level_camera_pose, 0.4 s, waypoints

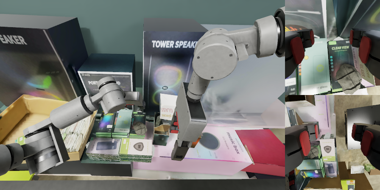R 160 544 275, 0 100 0, -12 0 -99, 106. L -49 632 584, 16 83 54, 98 -7 -18, 106. Base. Camera 803, 1 67 74, 100 -2 0
R540636319500600500488500401106 L488658396516583554598493482106 B500500500

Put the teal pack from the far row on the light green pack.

R540636319500600500489500401106 L489658396 B500500499
